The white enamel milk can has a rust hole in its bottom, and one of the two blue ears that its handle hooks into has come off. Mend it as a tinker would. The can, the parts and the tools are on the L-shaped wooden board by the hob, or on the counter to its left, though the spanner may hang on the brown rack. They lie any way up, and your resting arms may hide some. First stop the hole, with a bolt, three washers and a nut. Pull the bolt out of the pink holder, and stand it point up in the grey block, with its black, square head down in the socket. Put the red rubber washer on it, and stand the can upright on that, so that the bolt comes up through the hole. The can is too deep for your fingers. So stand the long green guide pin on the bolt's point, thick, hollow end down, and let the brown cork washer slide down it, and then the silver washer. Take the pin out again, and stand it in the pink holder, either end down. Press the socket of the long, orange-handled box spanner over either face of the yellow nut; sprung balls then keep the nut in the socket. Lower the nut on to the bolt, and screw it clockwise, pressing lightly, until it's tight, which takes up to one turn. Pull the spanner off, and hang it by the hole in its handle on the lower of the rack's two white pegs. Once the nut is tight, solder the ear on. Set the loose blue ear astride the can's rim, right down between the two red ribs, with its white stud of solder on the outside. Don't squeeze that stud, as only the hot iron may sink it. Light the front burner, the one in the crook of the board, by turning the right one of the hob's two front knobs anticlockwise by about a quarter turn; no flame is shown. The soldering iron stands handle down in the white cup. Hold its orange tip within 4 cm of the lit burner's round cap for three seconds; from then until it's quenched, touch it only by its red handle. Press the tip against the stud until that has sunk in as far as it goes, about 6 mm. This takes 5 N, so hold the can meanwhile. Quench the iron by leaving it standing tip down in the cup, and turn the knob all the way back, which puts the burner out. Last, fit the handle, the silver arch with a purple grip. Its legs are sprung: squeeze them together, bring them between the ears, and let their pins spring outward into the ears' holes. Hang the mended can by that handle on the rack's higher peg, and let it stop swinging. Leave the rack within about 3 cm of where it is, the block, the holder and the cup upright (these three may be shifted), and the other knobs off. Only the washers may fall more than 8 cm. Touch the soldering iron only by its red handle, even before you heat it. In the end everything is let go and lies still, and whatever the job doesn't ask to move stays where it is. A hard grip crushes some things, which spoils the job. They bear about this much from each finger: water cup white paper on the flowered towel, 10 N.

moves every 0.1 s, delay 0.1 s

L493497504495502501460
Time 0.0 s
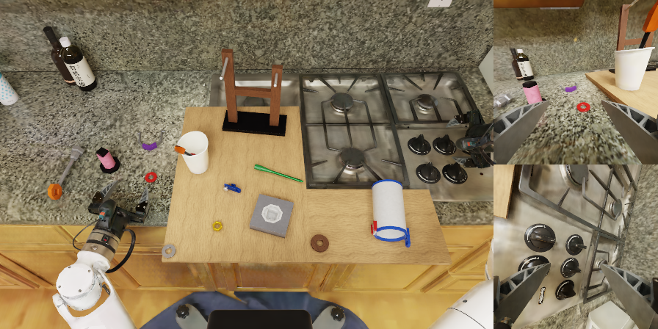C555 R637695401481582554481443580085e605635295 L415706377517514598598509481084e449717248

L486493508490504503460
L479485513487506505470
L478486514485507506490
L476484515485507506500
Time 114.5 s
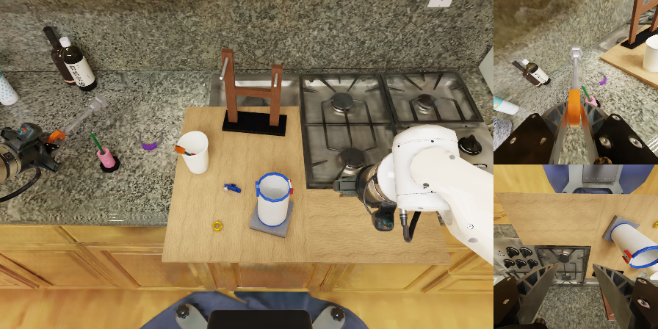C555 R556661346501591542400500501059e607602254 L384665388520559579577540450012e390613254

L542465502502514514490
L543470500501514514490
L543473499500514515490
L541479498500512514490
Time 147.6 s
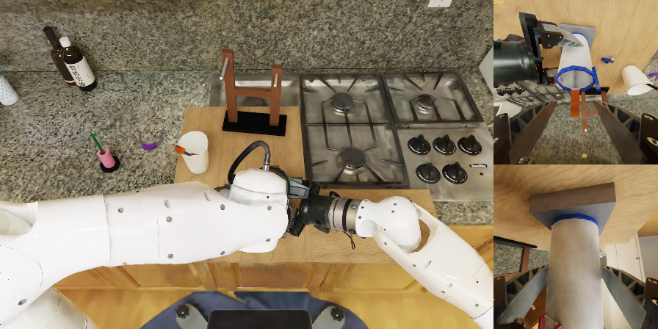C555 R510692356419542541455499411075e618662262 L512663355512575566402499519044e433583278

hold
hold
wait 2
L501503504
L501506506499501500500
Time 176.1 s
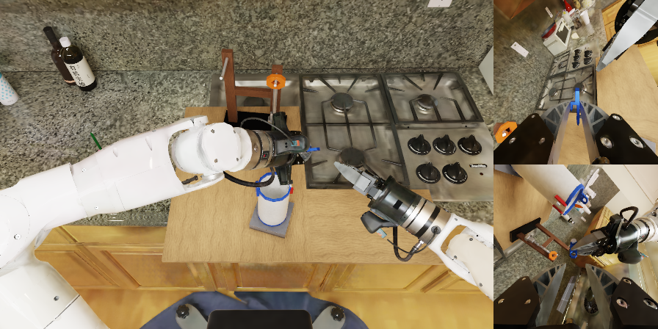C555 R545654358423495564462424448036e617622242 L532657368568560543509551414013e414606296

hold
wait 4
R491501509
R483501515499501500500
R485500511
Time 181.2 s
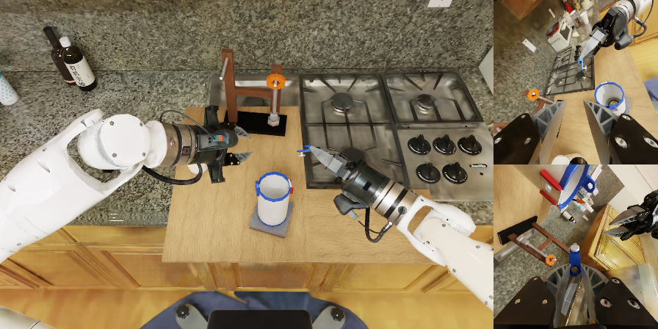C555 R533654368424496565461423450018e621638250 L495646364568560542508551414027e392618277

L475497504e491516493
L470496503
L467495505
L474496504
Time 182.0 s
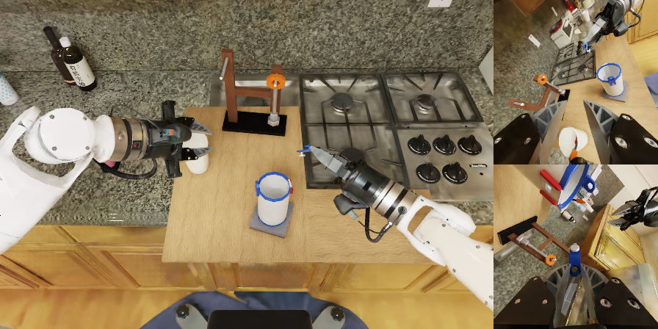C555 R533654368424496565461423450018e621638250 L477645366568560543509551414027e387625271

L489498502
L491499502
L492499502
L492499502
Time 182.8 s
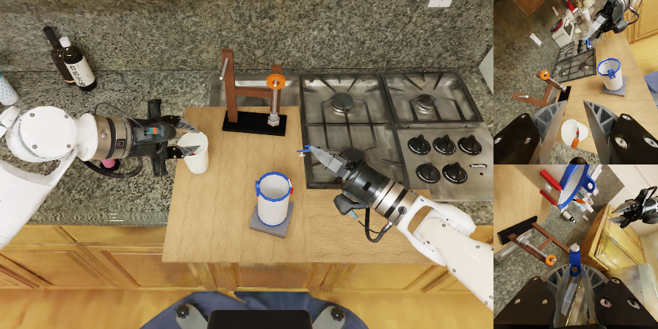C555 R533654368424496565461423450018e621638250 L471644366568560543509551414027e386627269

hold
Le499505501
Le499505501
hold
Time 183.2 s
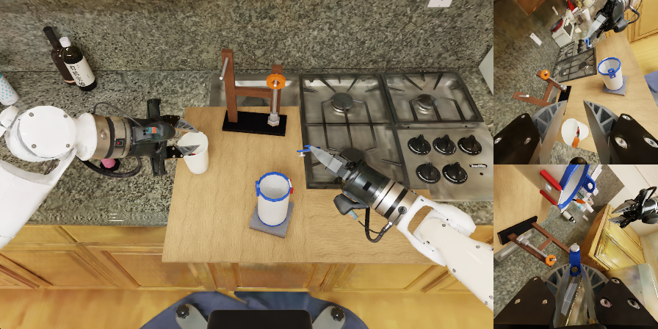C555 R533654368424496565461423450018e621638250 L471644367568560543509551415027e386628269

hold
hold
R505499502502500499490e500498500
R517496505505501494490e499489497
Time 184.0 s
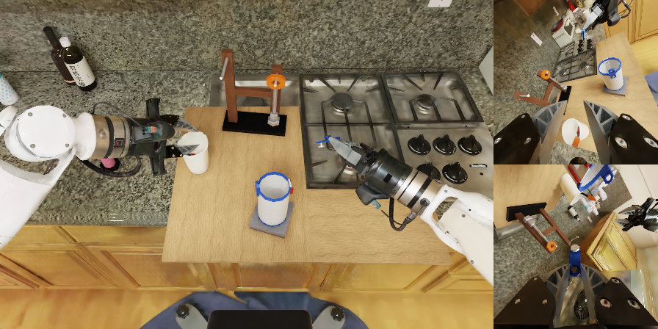C555 R547646371424501564445447436018e617624250 L471644367568560543509551415027e386628270

R514488501515487463490e475442518
R494495497513480461490e468442529
R476506493509474460490e461447540
R463518489505469461490e456455549
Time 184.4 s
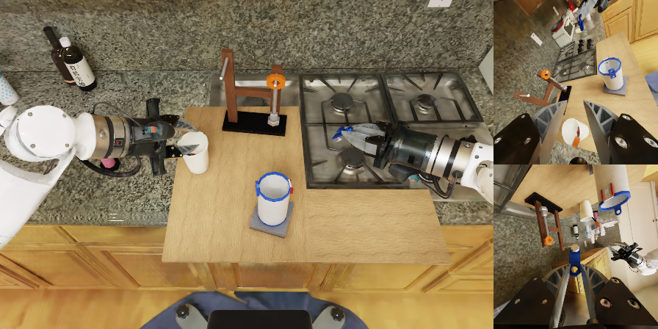C555 R545642369416532544451492413018e607605259 L471644367568560543509551415027e386628270

R456526485502466464490e453466553
R455533482499467469490e453478554
R458534481497469474490e455487549
R465531482496474479490e461495543
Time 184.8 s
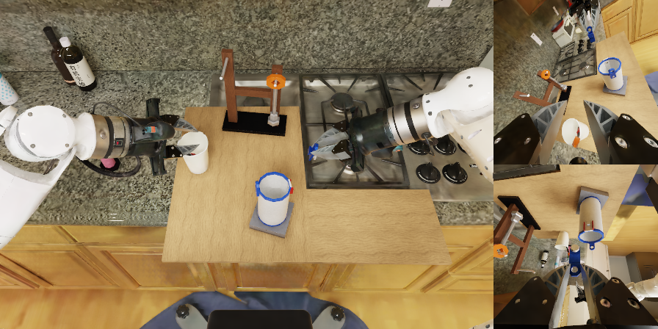C555 R527652360426567505497505400018e591594278 L471644367568560543509551415027e386628270

R474525486496480485490e469500532
R484516491497488491490e481501520
R494508498499496496490e492501508
R499502500
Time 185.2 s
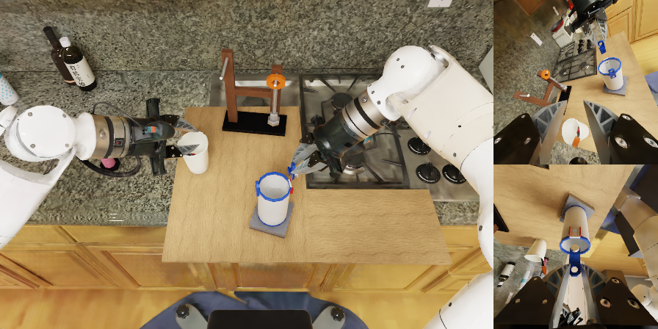C555 R519658356437577489517500401018e581593288 L471644367568560543509551415027e386628270

hold
hold
R501500502
R501500502
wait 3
R500503500
R500506500
R500508499
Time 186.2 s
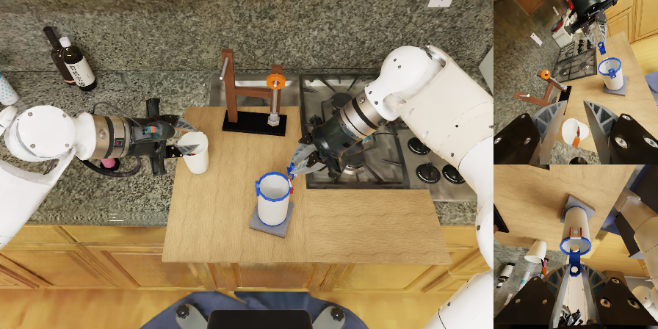C555 R519659356437577490517501401018e581593288 L471644367568560543509551415027e386628270

R501508499
R501508499
R501507500
R500505499
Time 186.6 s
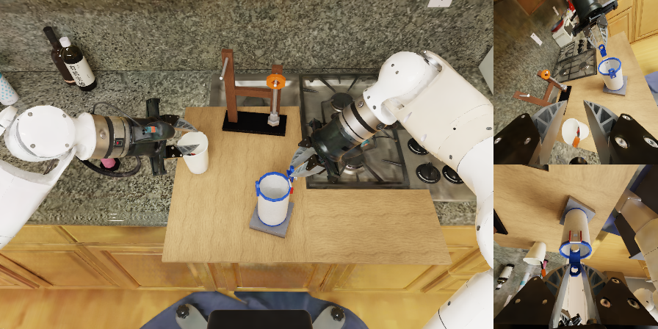C555 R520662356437577490517501401018e581594288 L471644367568560543509551415027e386628270

R500502499
hold
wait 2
R502503500500498501490
R503504501500497501490
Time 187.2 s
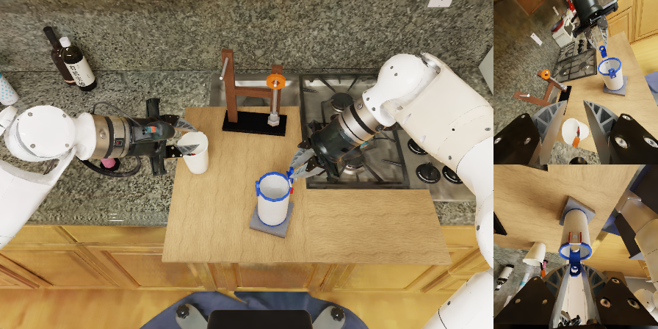C555 R520663356437577489518501402018e582594289 L471644367568560543509551415027e386628270

R502508501
R500509500
R499511499
R500511499
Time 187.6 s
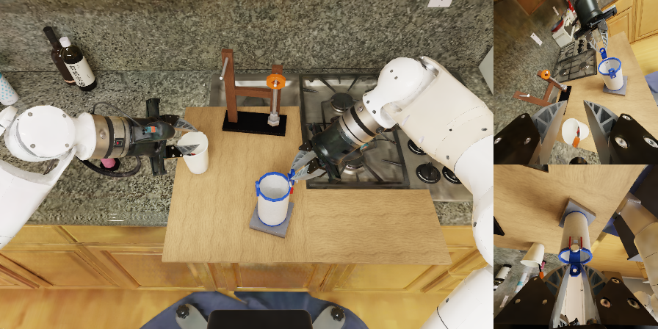C555 R520666357437577488519501402018e582595290 L471644367568560543509551415027e386628270

R500510500
R500509500
R500508500
R501507499
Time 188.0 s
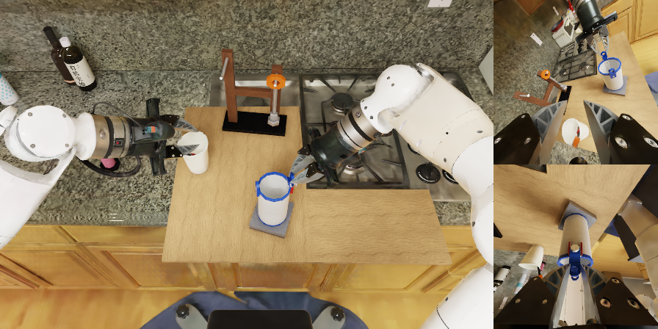C555 R520669357437576488519501402018e582596291 L471644367568560543509551415027e386628270

R501507499
R500508500
R500506500
R500503499
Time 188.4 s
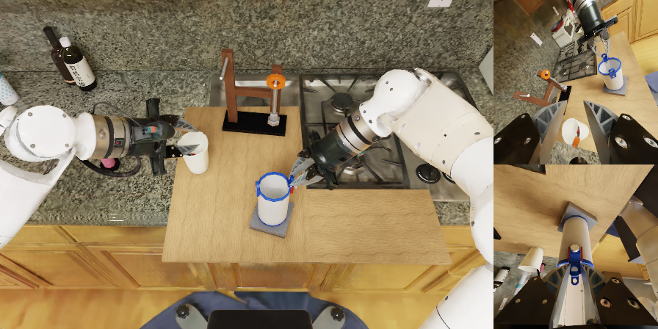C555 R520671357437576488519501402018e583597291 L471644367568560543509551415027e386628270

R500502499
R500502499
R500503499
R500503499
R500502499
R500502499
R500502499
R500502499
R500502499
R500502499
R500502499
R500502499
R500502499499500500515
R500502499499500500515
R500502499499500500513
hold
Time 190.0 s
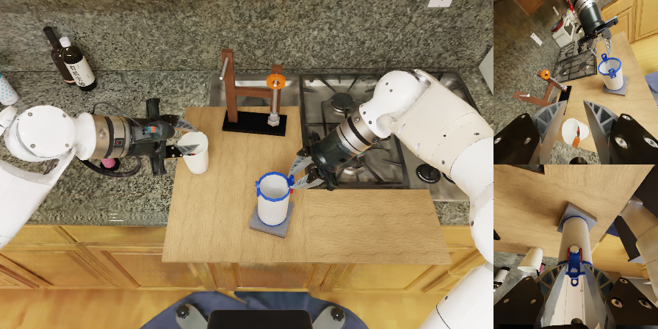C555 R520672357436576488519500402032e583597291 L471644367568560543509551415027e386628270

hold
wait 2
R507485502
R515470504
R524471509502504499494
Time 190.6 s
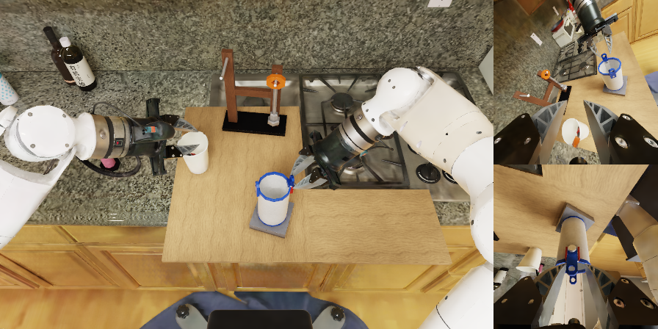C555 R523667356437576486520498402032e583597291 L471644367568560543509551415027e386628270

R529478511501509498494
R525487507500508498500
R525497508501509498500
R531507510500513497500
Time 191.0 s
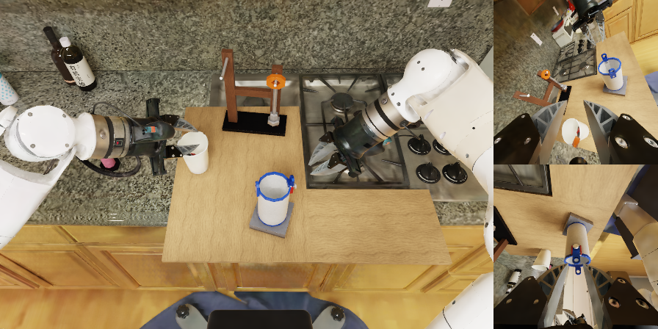C555 R533662360438578494508498400027e585595287 L471644367568560543509551415027e386628270

R528507508500512497500
R526506508500511497500
R530507510500513497500
R527507508500511497500
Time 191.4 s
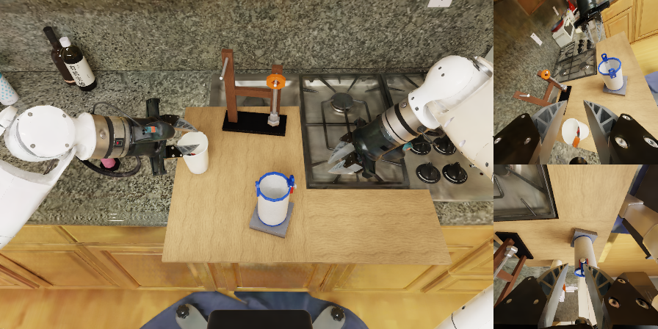C555 R546666364442582504489497401027e588595283 L471644367568560543509551415027e386628270

R526507507500511497500
R530508509499514497500
R527507508499512497500
R526507508500511497500
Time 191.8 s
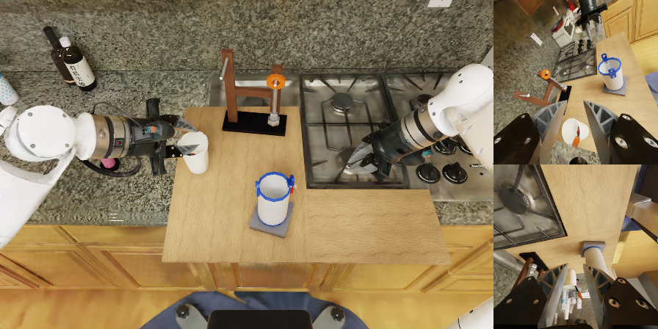C555 R557670367448584512472496404027e590595280 L471644367568560543509551415027e386628270

R530508510500513496500
R527507507500511497500
R526507508500511497500
R531509509500514496500
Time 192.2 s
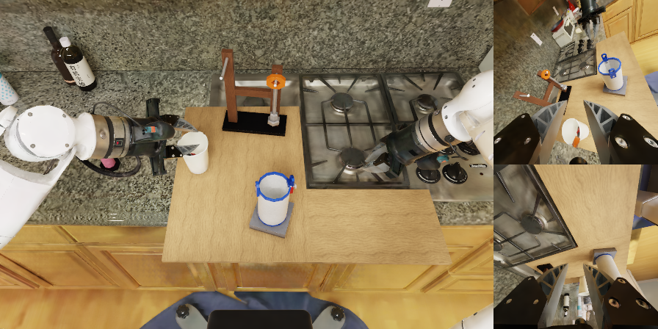C555 R568674370455587520456497410027e591595279 L471644367568560543509551415027e386628270

R526507508500511497500
R525506508500511498500
R531508510500514497500
R527509507499512497500
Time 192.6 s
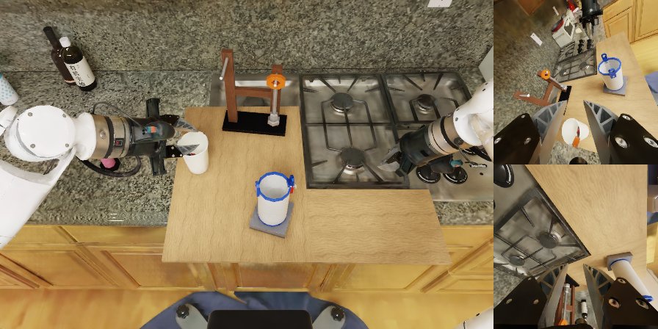C555 R580678373464589527440499420027e592595278 L471644367568560543509551415027e386628270

R526507508499511497500
R531510510499513496500
R527509508500511496500
R526509507500511497500
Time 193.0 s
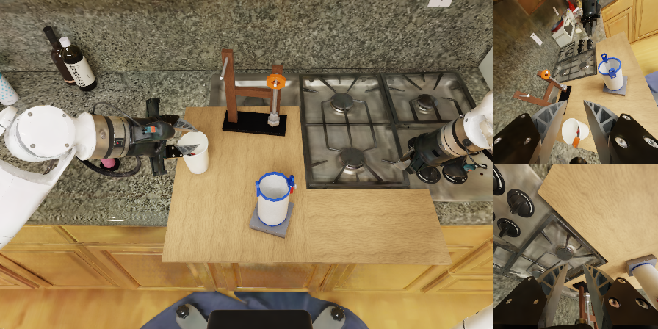C555 R592681377473591531427502431027e592596279 L471644367568560543509551415027e386628270

R531510509499513497500
R528509507499512497500
R527509507499512496500
R531510509499513496500
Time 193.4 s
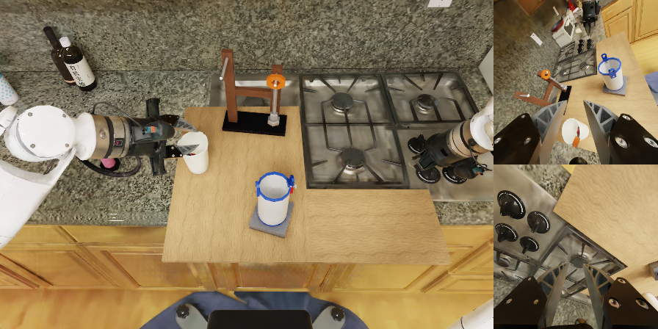C555 R603685380484593533416505446027e593597281 L471644367568560543509551415027e386628270

R527510507499511497500
R527510507499511497500
R532510509499513496500
R528509508499511496500
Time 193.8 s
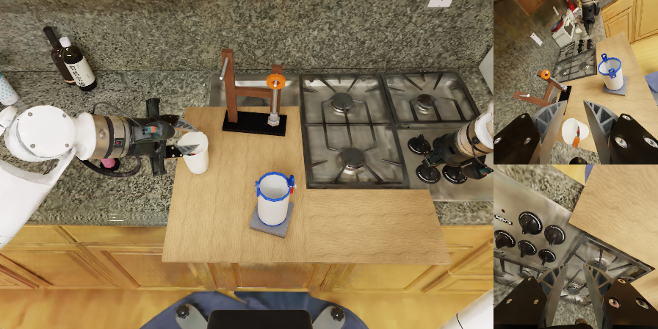C555 R615689383494594534408508461027e593600285 L471644367568560543509551415027e386628270

R527509508500511496500
R530509509500513496500
R525509507499511497500
R525509508499511497500
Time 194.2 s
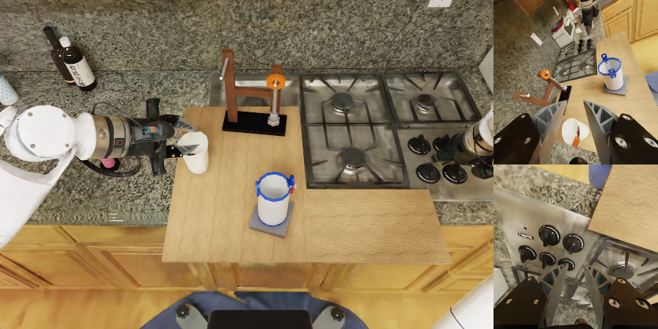C555 R627692385505594533403513477027e593604290 L471644367568560543509551415027e386628270

R525508509499511497500
R523508507499510497500
R516506505500507497500
R513504505500505498500
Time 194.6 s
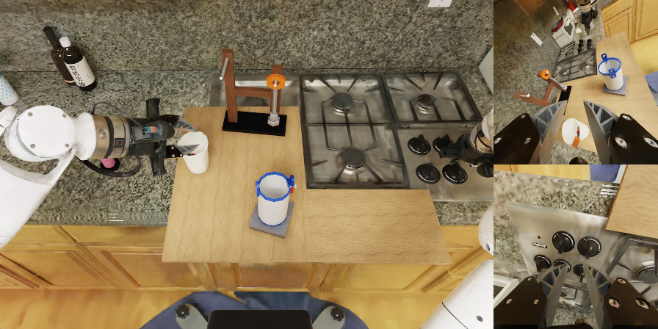C555 R636695388513594530402517491027e592609295 L471644367568560543509551415027e386628270

R511503504500505499500
R510504504500504498500
R508503504500503498500e493504509
R506502503500503499500e492504509
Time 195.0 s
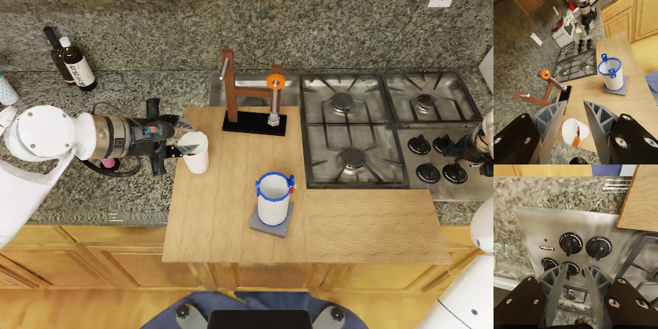C555 R640697389516594529402518497027e592612298 L471644367568560543509551415027e386628270

R506501503
R505501503500502499500
R507502502500503499500
R505501502
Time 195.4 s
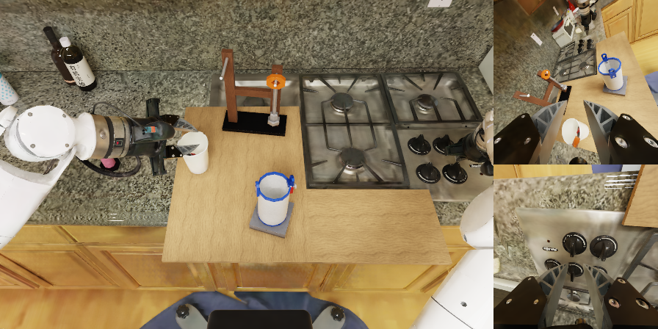C555 R643698390519594528402519501027e590613300 L471644367568560543509551415027e386628270

R502500502
Re496500504
Re496500503
hold
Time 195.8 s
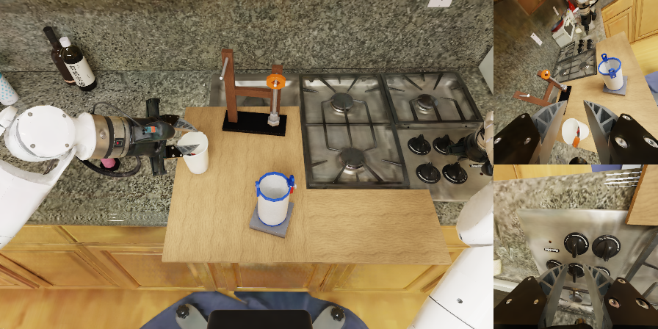C555 R643698390519594528402519501027e590614301 L471644367568560543509551415027e386628270

hold
hold
hold
hold
hold
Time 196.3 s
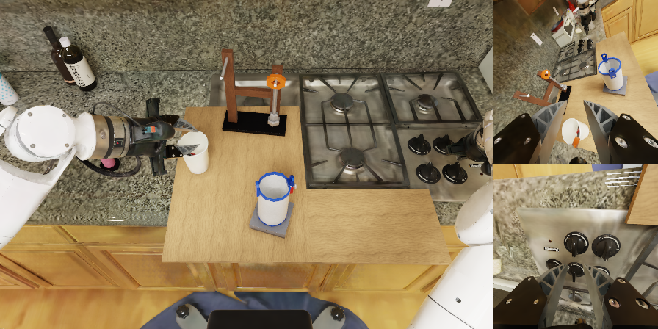C555 R643698390519594528402519501027e589614301 L471644367568560543509551415027e386628270

hold
hold
R504512503
R508524505
R507528503
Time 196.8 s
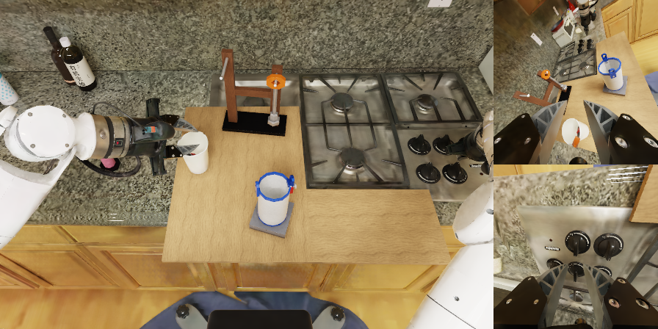C555 R644701392519594529402520501027e590617302 L471644367568560543509551415027e386628270

R506523502
R504518503
R503517503
R503516503
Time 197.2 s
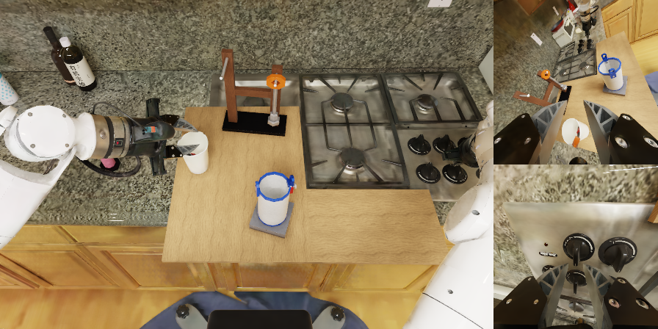C555 R646709393519594528402520501027e590624305 L471644367568560543509551415027e386628270

R503515503
R503510501
R502505499499501500494
R500501500500501500494
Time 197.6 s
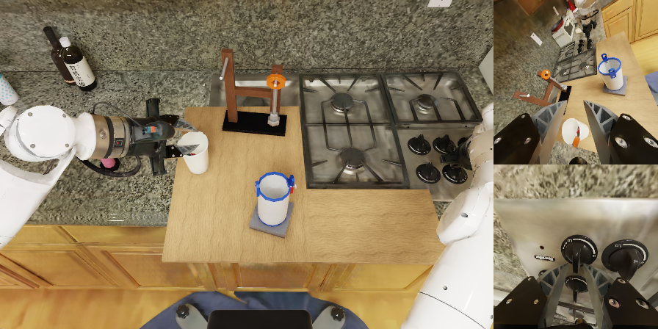C555 R647713394520594528402520501025e590629307 L471644367568560543509551415027e386628270

R499501500500500500487
R498500500500500500488
R499499501500500500490
R501498501500500500492
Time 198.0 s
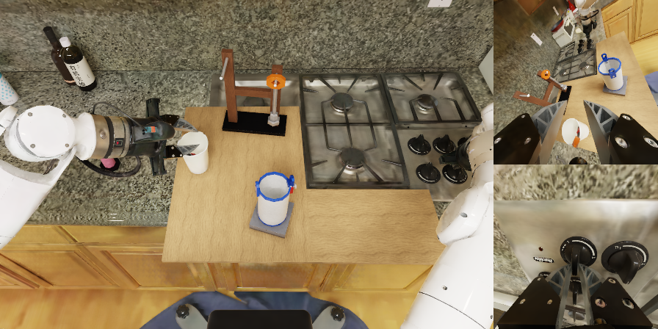C555 R647713394519594527402520502011e590629307 L471644367568560543509551415027e386628270

R501498501500500500493
R501499501501500499495
R501499501501500499495
R500499501499494498504
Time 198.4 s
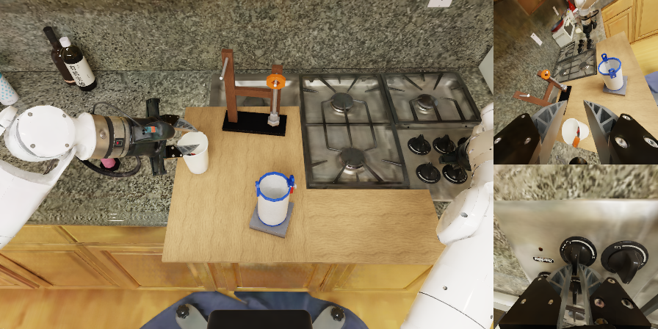C555 R647713394520594528402520502011e590629307 L471644367568560543509551415027e386628270

R500499501498489497500
R499499501497485495500
R498499500497483494500
R498499500496482494500
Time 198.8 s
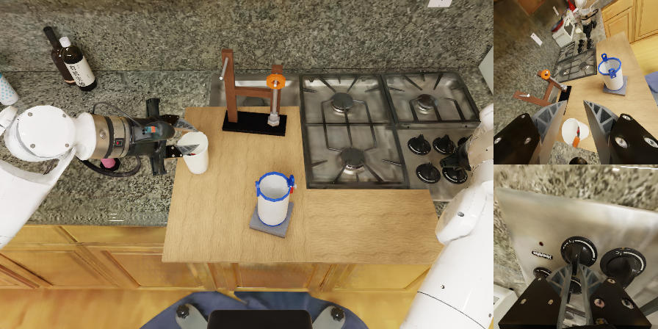C555 R646713394519594528405525481012e590629307 L471644367568560543509551415027e386628270

R498499500496482494500e494499504
R498500500496482494500
R498500500496482494500
R498500499497483494500
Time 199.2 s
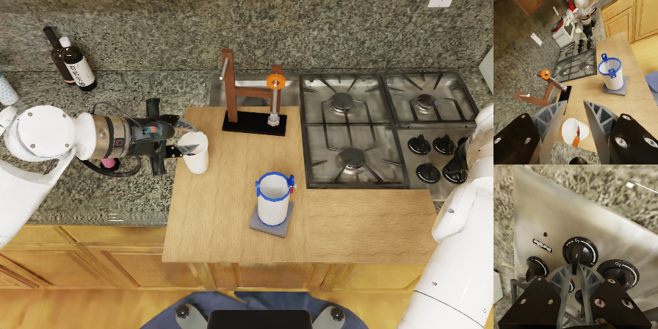C555 R645713393519594528416530455012e588628308 L471644367568560543509551415027e386628270

R497500499497483494500
R497500499496483495500
R497500499496482495500
R498501498496482495500
